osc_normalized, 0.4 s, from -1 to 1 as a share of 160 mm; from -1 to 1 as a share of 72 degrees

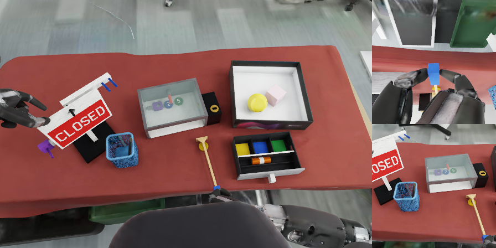R 204 -121 36, 54 2 -84, -1 100 2, 18, tips 19 17 141, 20 61 144, 4 36 88, -12 31 84, -31 31 83. L 438 285 266, 14 -64 -75, 92 37 -14, 31, tips 14 17 140, 13 71 146, 15 37 84, 30 31 80, 47 27 75. Camera 98 -6 766, 46 -7 -89, -16 -99 -1

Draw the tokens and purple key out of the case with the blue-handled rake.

[0.007, 0.003, 0.034, 0.002, 0.000, 0.001, 1.00, 0.000, 0.000, 0.000, 0.000, 0.000, 0.000, 0.000, 0.000, 0.000, 0.000, 0.000, 0.000, 0.000, 0.000, 0.000, 0.000, 0.000, 0.000, 0.000, 0.000, 0.000, 0.33, 0.000, 0.000, 0.000, 0.000, 0.000, 0.000, 0.000, 0.000, 0.000, 0.000, 0.000, 0.000, 0.000, 0.000, 0.000]
